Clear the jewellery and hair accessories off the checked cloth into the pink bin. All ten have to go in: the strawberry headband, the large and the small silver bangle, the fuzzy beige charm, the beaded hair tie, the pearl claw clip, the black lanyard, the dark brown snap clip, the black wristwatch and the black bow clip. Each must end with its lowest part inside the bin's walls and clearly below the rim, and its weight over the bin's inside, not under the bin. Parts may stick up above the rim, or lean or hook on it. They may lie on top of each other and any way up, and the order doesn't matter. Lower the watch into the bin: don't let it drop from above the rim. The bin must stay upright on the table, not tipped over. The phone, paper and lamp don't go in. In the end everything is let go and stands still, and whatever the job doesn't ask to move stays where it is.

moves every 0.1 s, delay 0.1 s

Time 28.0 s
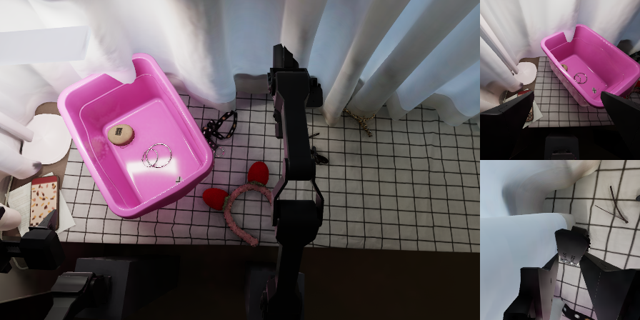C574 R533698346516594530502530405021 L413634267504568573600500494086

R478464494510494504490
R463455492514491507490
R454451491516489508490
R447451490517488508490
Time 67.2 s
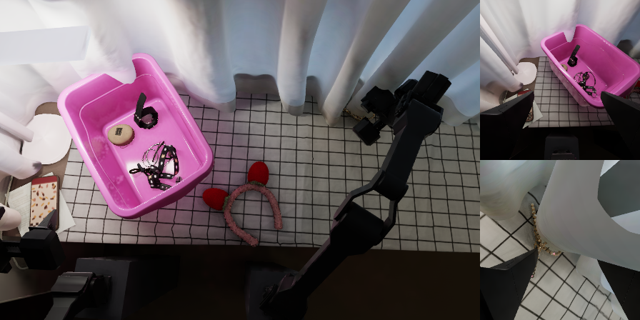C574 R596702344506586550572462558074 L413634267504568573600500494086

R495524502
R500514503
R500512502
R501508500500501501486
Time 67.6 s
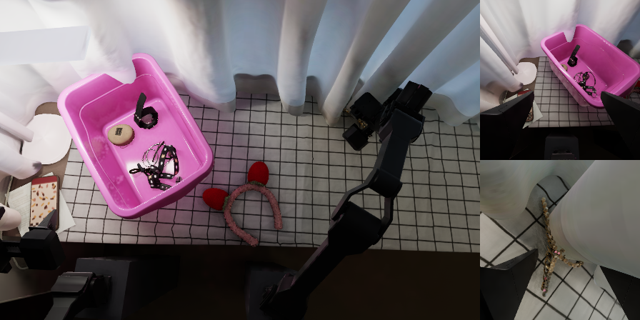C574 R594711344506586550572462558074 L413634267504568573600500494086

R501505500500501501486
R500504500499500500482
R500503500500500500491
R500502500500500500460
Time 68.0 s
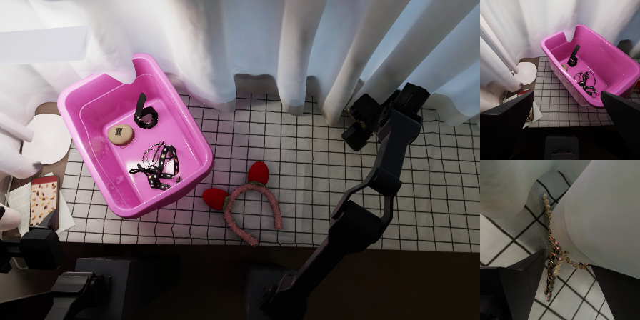C574 R594713344506586550573462557051 L413634267504568573600500494086

R500502499500500500460
R500501500500500500460
R500502499499500500460
R500502499499500500460
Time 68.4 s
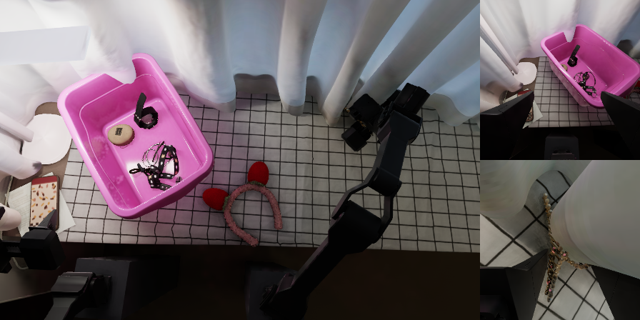C574 R594713345506586550573462557047 L413634267504568573600500494086

hold
hold
R496495498
R494488497500499500490
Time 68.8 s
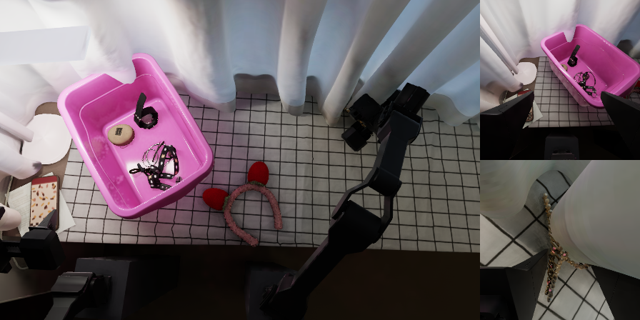C574 R594713344506587550573462557047 L413634267504568573600500494086

R481477493499497500490
R469466491499495500490
R452462489498493500490
R442462488497493501490
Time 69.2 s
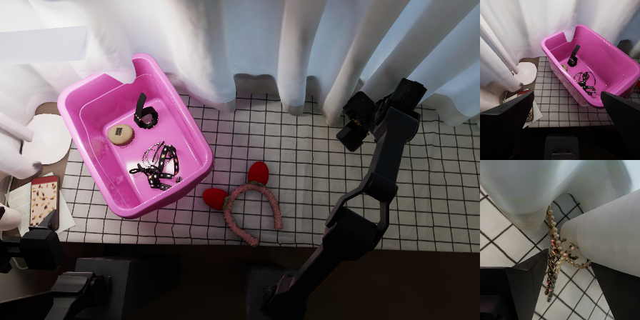C574 R587706342504587549571463560047 L413634267504568573600500494086

R435464487497492501490
R434464486498492501490
R434467486499492501490
R434468487499492501490
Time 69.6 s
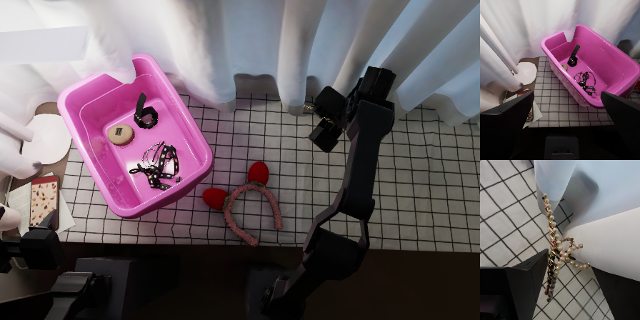C574 R559689337497589545563467570047 L413634267504568573600500494086

R434469487499492501490
R433468486500492501490
R432468486501492501490
R432470486501492500490
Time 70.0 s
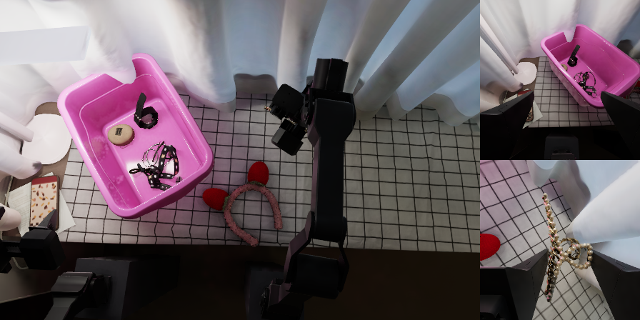C574 R533676332491589544554468577047 L413634267504568573600500494086

R432472486502492500490
R432472486502491501490
R430475485502491501490
R429477485502491501490
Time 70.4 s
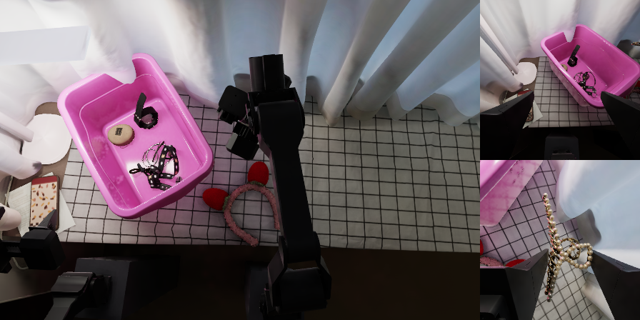C574 R504665327485589544544466583047 L413634267504568573600500494086

R428485485502490500490
R428490486502490499490
R429504488500490499490
R430515490499490499490
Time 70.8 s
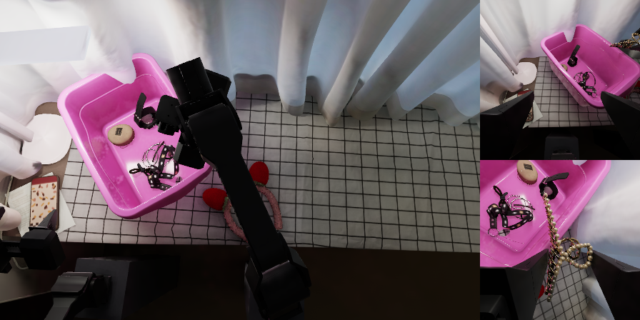C574 R479660322480588544533464587047 L413634267504568573600500494086

R437532494497490498490
R442543497495491497490
R450553502494492498490
R455557504494493499490
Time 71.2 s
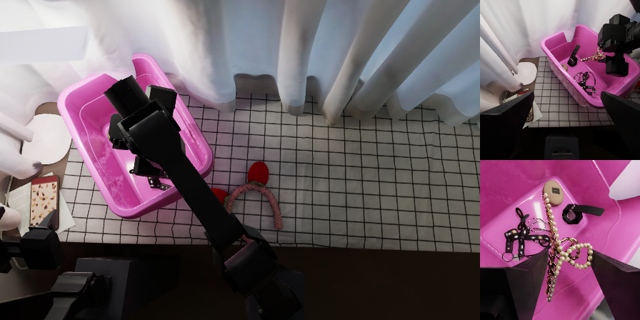C574 R450675318477591536518468593047 L413634267504568573600500494086

R463558507493496501490
R469559509492498503490
R479549510494502504490
R486541509495505503490
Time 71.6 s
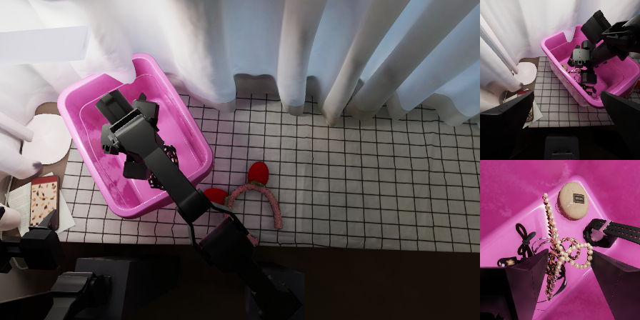C574 R437699320474593525514478597047 L413634267504568573600500494086

R492526506497505501514
R494517503498504500514
R497506502500502500513
hold
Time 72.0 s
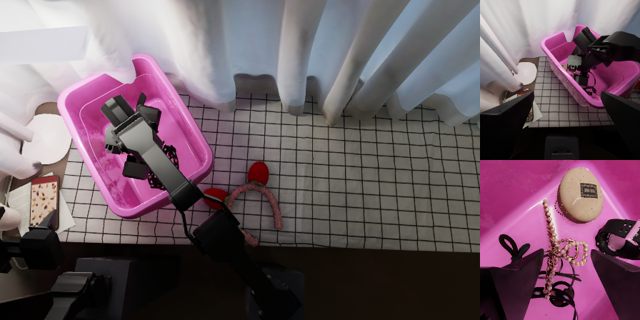C574 R434710322474594523520482596061 L413634267504568573600500494086

hold
hold
hold
hold
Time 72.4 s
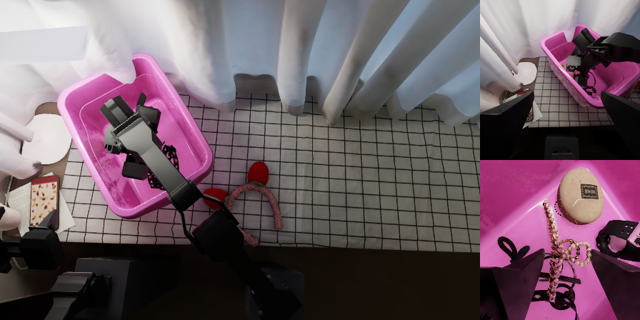C574 R434710322474594523521482596058 L413634267504568573600500494086

hold
R501492498499498501500
R503484496499496501500
R509467489499495500500
R513455481498495499500
R521447474497502500500
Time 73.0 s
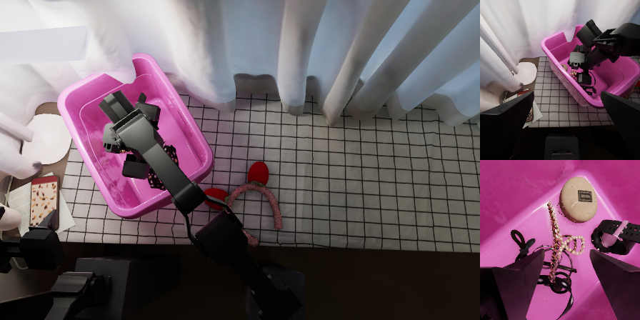C574 R436701320473594521516483597058 L413634267504568573600500494086

R528446471495509501500
R536451468495514502500
R541455467495516502500
R544461465497517503500
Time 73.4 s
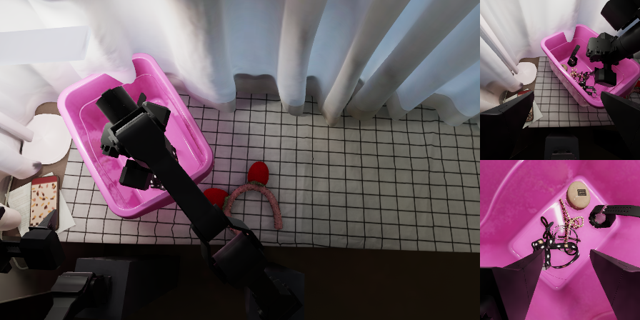C574 R447679308474595519528489595058 L413634267504568573600500494086

R545464463498518504500
R549474461500519503496
R551481459501518502500
R552501459501517500495
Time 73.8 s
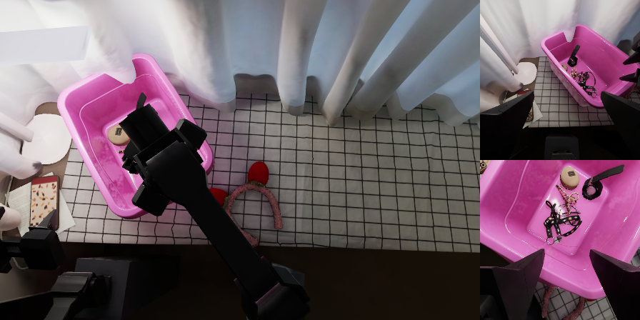C574 R466665293475594524551492585054 L413634267504568573600500494086

R551516460501516500500
R544537467498514500500
R537551473496511500500
R528561480493509500500
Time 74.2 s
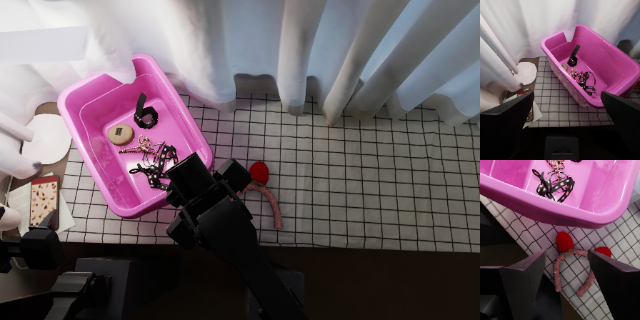C574 R485673278482594529568491573052 L413634267504568573600500494086

R524563484492508501500
R518556489492506501500
R514549491492504500500
R508532495495502499500
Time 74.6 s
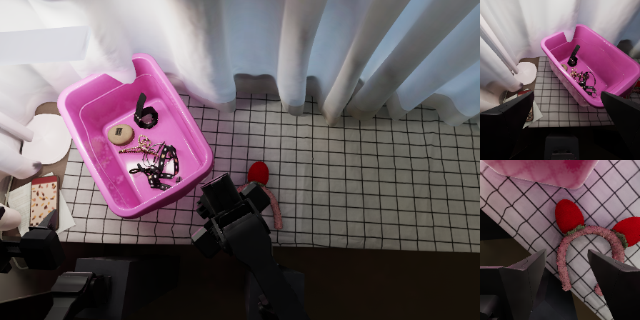C574 R494696271484597520575499566052 L413634267504568573600500494086

R506521497496502499500
R502509499
R501504500
hold
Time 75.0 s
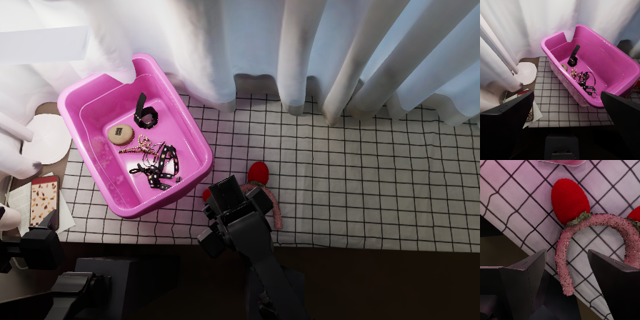C574 R496703270485597516577501564052 L413634267504568573600500494086

hold
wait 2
R499513496500502500500
R499525492500505500500
R500528493500505500500
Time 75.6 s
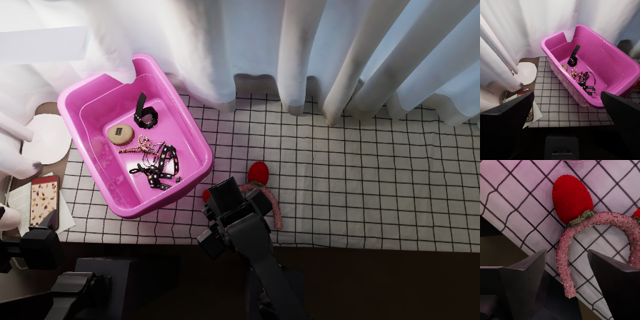C574 R496707269485598516577501563052 L413634267504568573600500494086

R502524496
R502517499
R501511500
R500505500500500500460
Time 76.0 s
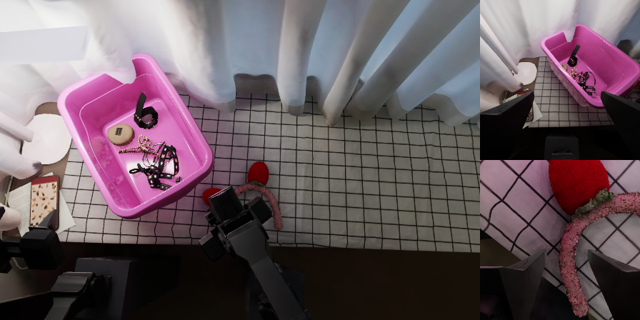C574 R496715267486597517580501560052 L413634267504568573600500494086

R500503500500500500460
R500501500500500500462
R500500500500500500483
R501500500500500500485
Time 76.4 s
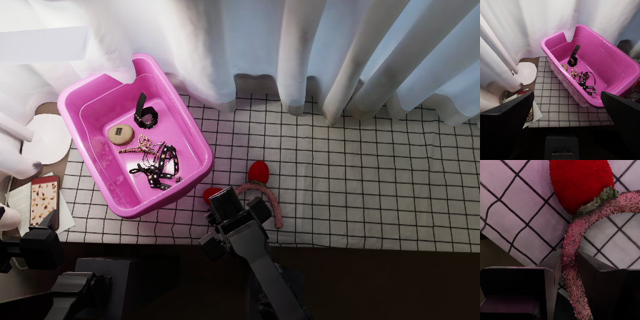C574 R496716267485597517580501560016 L413634267504568573600500494086

R501500500500500500485
R501494498502498501485
R500487497504497502490
R499469493510493505490
R498455489516490508490
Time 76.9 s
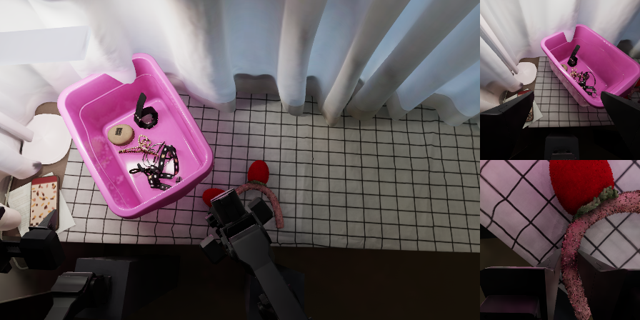C574 R497714267484597519578501562015 L413634267504568573600500494086

R493440483522484511490
R489431481525481513490
R478429491521481511490
R469432501515483509490
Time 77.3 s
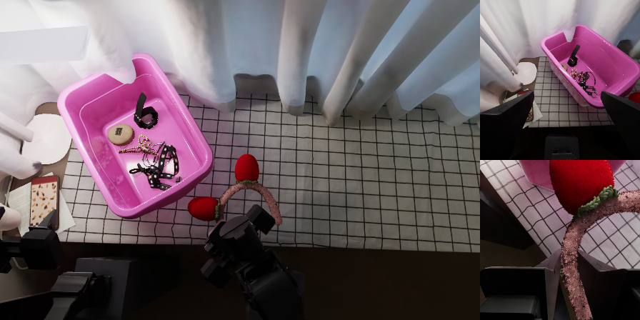C574 R492689261462583541563491577015 L413634267504568573600500494086

R457442517507487504490
R452452529500490499490
R446461536496493497490
R446466539494495496490
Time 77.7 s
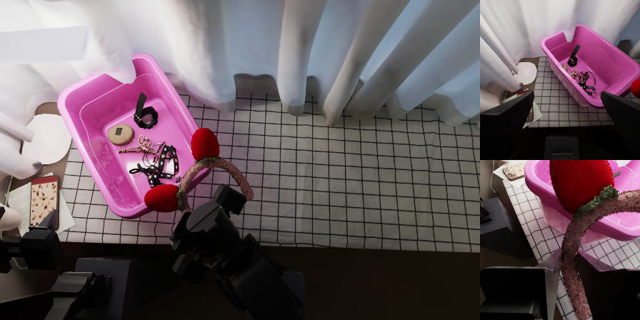C574 R475667270452579539549487586015 L413634267504568573600500494086

R444471540492496499490
R444477542489497500490
R445491541485499504490
R447501540481501506490
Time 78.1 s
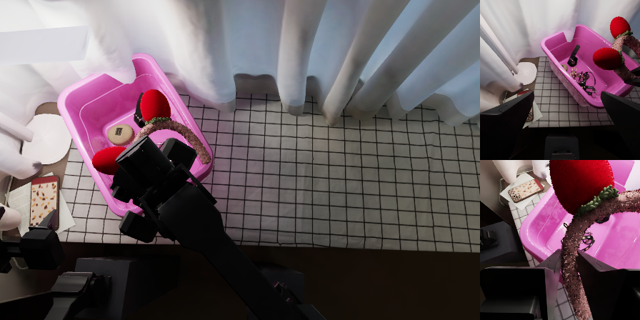C574 R455658284452583528544496590015 L413634267504568573600500494086

R463524532476506504490
R479541524473510500490
R493557512473510491490
R499563504475506484490
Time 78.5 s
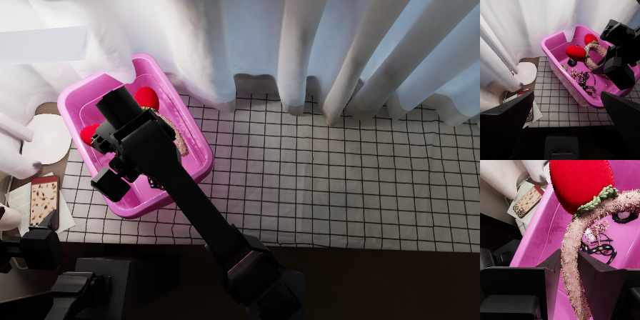C574 R440670297452588501553528580015 L413634267504568573600500494086

R502556498479501483490
R503545498483498486490
R502528499489497492525
R502518499494497495525
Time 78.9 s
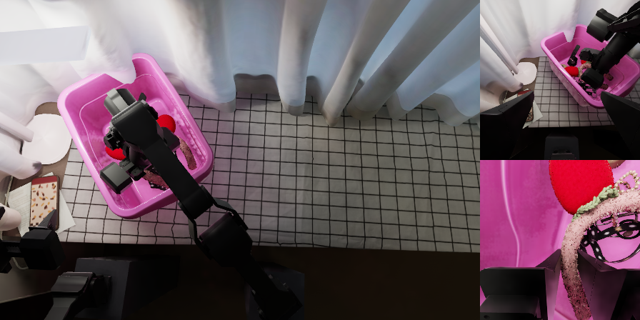C574 R441691296471593477562537570016 L413634267504568573600500494086

R501507500498499498523
hold
hold
hold
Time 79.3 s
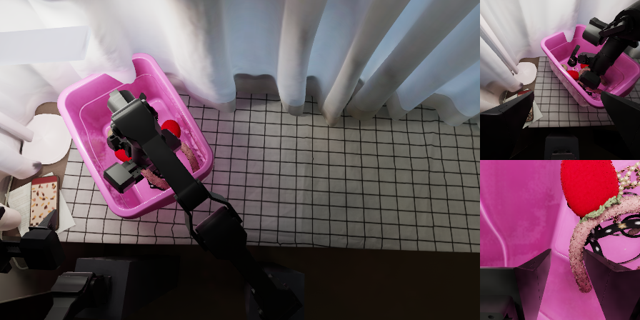C574 R441694296474593473562537569040 L413634267504568573600500494086

hold
hold
R500492500502500500500
R500486500505500500500
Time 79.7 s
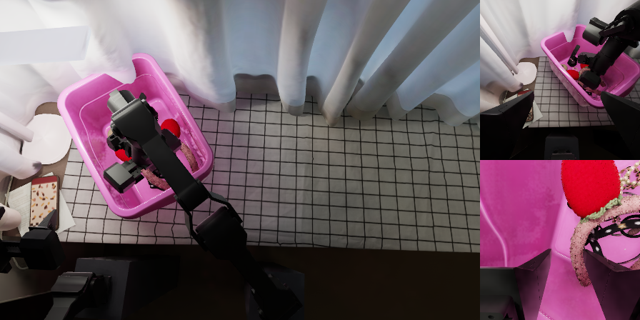C574 R441694296474593473562537569040 L413634267504568573600500494086

R504472501511502498500
R507462501516503497500
R521455507520505497500
R535453512521506499500
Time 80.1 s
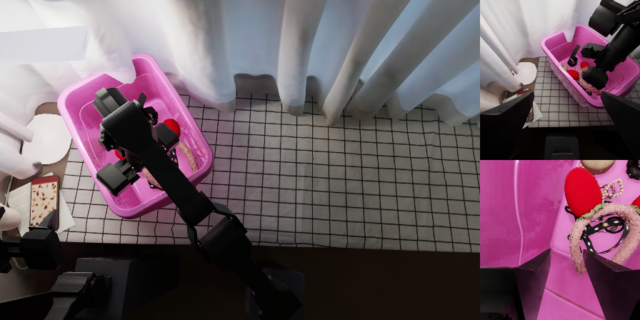C574 R443682297476597490564523573040 L413634267504568573600500494086

R543454517521507500500
R543455518521507500500
R536463515518506500500
R531469512515505500500
